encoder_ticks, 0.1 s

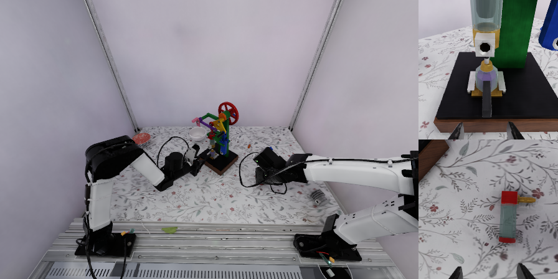R joints 51 78 44 -31 22 46, 247 -218 95, 55 4 -83, -4 -100 -8, 46. L joints -42 119 42 60 -1 0, 368 65 80, 72 -64 -26, -67 -74 0, 37. Camera -176 4 666, 77 2 -64, 1 -100 -2
2626,2938,2554,1692,2297,2575,46,1569,3397,2527,2729,2040,2047,37

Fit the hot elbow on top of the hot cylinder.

2625,2959,2553,1645,2315,2614,47,1571,3397,2528,2722,2042,2046,38
